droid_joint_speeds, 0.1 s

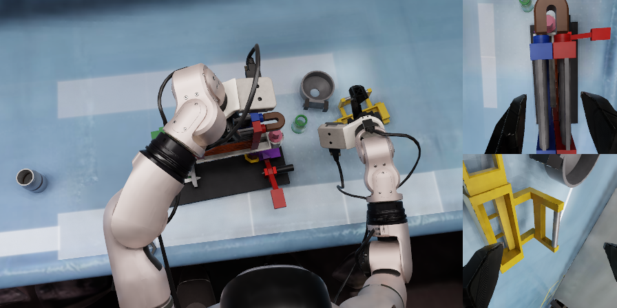R joints -34 -31 -2 16 -74 -5 53, 409 -258 84, 74 -13 -66, 67 22 71, 83. L joints -121 28 -92 41 -41 47 -82, 341 14 246, 3 -25 -97, -100 -10 -1, 47. Camera 86 37 952, 28 -3 -96, -10 -100 0

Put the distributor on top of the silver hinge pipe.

[-0.08, 0.00, 0.03, 0.13, -0.02, 0.00, -0.03, 0.00, 0.00, 0.00, 0.00, 0.00, 0.00, 0.00, 0.00, 0.42]
